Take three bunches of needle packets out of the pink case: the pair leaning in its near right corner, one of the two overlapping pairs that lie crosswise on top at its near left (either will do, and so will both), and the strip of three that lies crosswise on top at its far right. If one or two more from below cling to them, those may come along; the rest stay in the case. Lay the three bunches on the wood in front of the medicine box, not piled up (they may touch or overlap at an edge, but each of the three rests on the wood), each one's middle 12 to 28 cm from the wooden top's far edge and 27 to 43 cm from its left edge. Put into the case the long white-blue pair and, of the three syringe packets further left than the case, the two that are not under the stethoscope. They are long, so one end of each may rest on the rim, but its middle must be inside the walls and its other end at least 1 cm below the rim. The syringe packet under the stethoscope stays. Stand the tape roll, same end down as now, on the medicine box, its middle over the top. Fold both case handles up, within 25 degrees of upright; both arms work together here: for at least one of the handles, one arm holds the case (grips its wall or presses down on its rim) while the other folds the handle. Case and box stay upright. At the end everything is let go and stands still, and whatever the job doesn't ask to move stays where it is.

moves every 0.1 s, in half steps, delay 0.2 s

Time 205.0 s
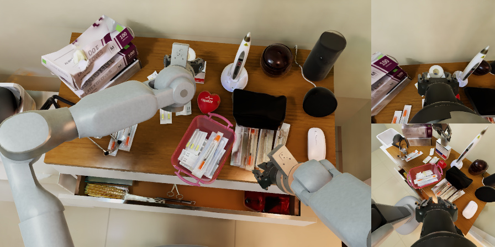C571 R547796316474591531576499565019e582650247 L500796401510576565599500485073e413718313

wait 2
L497476484
L493450468
L497430464
L501432460
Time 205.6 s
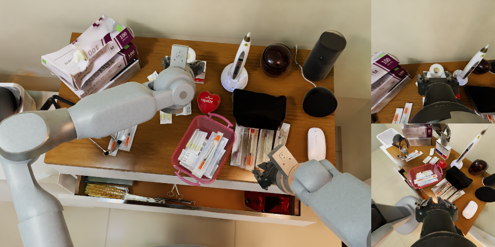C571 R547796316474591531576499565019e582650247 L499794399509576564599500485075e411717312

L502462476
L503484494
hold
hold
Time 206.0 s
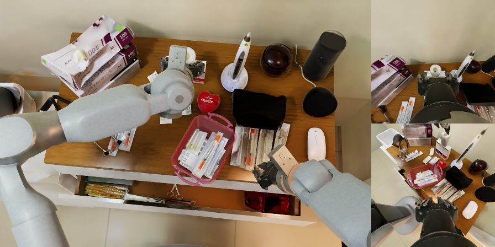C571 R547796316474591531576499565019e582650247 L499784393510576565599500485075e408712310

L488504495500500502500e492494495
L454522482501500506500e472484482
L412546459499502510500e445470465
L382568432495502510500e425464448
L367584401489500509500e416464435
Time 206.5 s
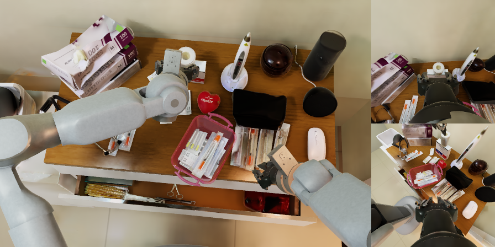C571 R547796316474591531576499565019e582650247 L492787390508576565599502485075e403710307

L370594371484500505500e415468425
L391592353480500500500e421476422
L421580350480500496500e432486428
L453558374483498493500e449494442
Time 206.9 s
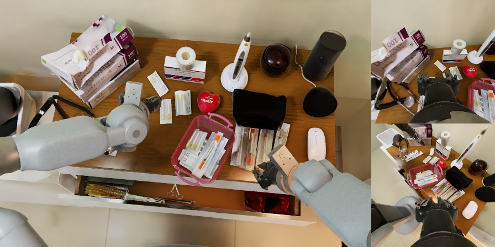C571 R547796316474591531576499565019e582650247 L465804370504581558599505486075e387703294

L479534416490500495500e471498464
L495512464e489498485
L499500494
hold
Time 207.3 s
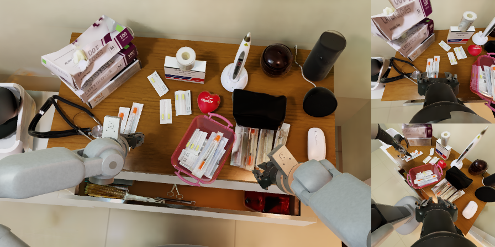C571 R547796316474591531576499565019e582650247 L456815348506587550599501486075e378702284

hold
hold
L503512516500500498460
L504526528500502498460
L501534534500500500461
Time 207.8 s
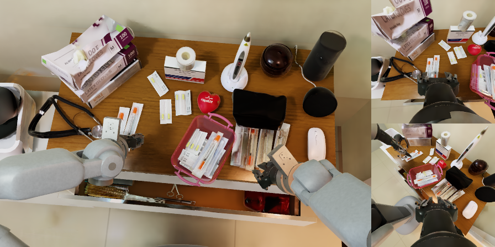C571 R547796316474591531576499565019e582650247 L456815348507587550599500486069e378702284

L501534534500500502480
L500536524500500502491
L499536514
L501522506
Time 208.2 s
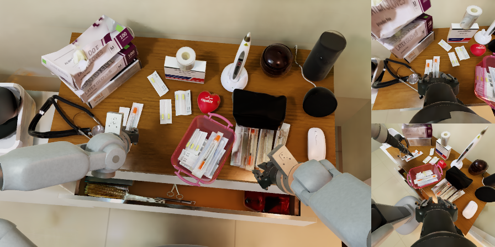C571 R547796316474591531576499565019e582650247 L457822354508587549599500485026e381704288

L498508502
L500502502500500500475
L500502502500500500475
L498502502500500500486
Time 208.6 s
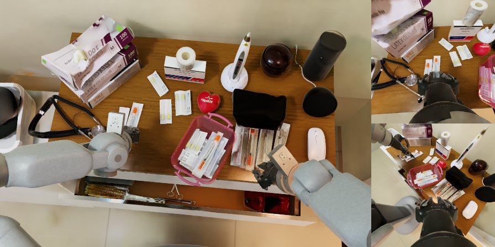C571 R547796316474591531576499565019e582650247 L457825355507587549599500485020e383705291

L498502502500500500488
L500502500500500500489
L500502500500500500489
L510492497
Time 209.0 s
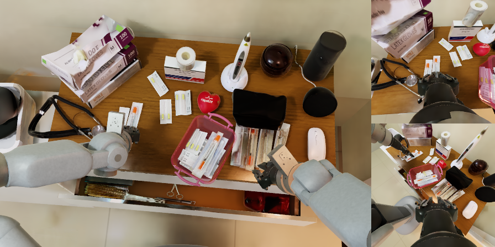C571 R547796316474591531576499565019e582650247 L457825355508587550599500485012e383705291

L522484494
L528448496
L528412498
L528392502
L526392498
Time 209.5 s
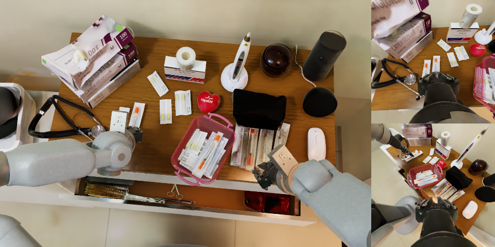C571 R547796316474591531576499565019e582650247 L460819354507587549599500485012e384703290

L516434501
L508476501
L500500496
hold
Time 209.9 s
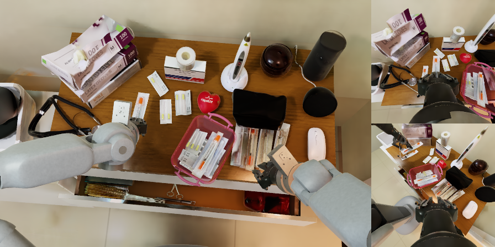C571 R547796316474591531576499565019e582650247 L464803354508586550599500485012e383696286

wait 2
L526496494498506500490e511498511
L588492478498518500490e544496540
L663490454496534498490e580496569
L700492423494542495490e601504582
L685492410492538495490e598512570
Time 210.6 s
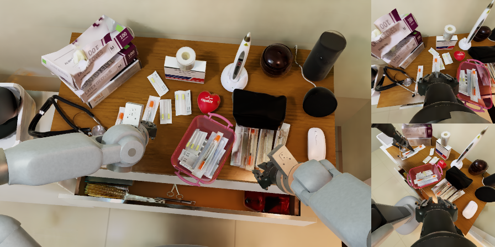C571 R547796316474591531576499565019e582650247 L477803350512587547597500476012e389696291

L624494429494526497490e568512546
L554496471498510496490e530506518
L510498497
L502498504
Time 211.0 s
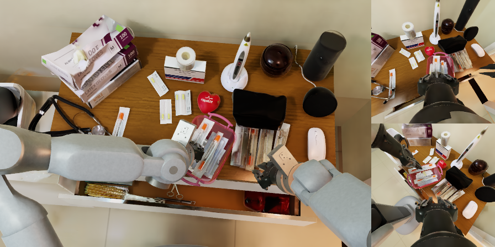C571 R547796316474591531576499565019e582650247 L507802335524589539589496454012e405697303

L502498504
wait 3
L500530502
L500560502
L497576494
L500558496e506550522
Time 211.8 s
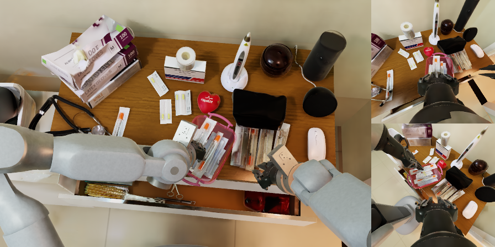C571 R547796316474591531576499565019e582650247 L508805336525588539589495455012e406699305

L500546498e501548516
L500524498
L500506500
L500500500500500502515
